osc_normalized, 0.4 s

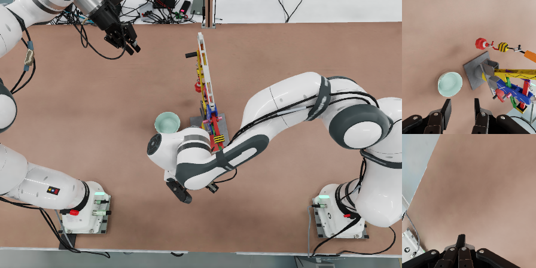R 31 -20 135, -21 -51 -83, 61 60 -52, 0. L 494 285 362, -26 -51 -82, -16 -81 56, 36. Camera -124 9 1060, 38 3 -93, 2 -100 -3

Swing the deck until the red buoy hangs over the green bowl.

[0.425, 0.056, -0.315, -0.123, -0.573, 0.240, 1.00, 0.010, 0.008, 0.003, 0.011, -0.009, 0.002, 0.18]
